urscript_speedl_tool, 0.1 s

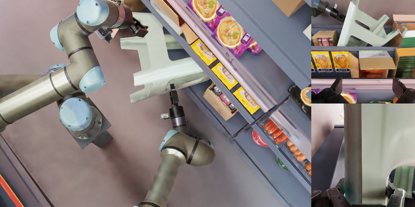R 83 1979 505, -19 -8 98, 5 -100 -7, 71. L -63 1230 549, 36 88 32, -65 -2 76, 88. Camera 1655, 0 98 20, 100 0 0

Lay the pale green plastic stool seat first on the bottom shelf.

speedl(in_tool([-0.021, -0.008, 0.015, 0.01, -0.01, 0.03]), a=5) # right
rq_move(155) # right
speedl(in_tool([0.000, 0.000, 0.000, 0.00, 0.00, 0.00]), a=5) # left
rq_move(0) # left
